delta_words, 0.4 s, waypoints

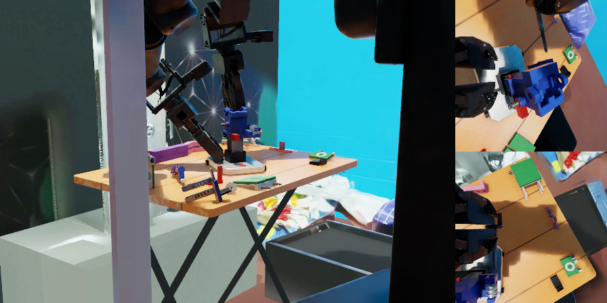R 22 197 1489, 16 98 9, 37 3 -93, 7. L -20 280 1366, 65 75 6, 7 1 -100, 22. Camera 311, 0 20 98, 100 0 0

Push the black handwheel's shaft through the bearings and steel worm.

R left 2 down 3 near 8 cw 1 tipright 3 close 7 L left 1 down 6 near 3 tipnear 1 tipleft 1 close 3
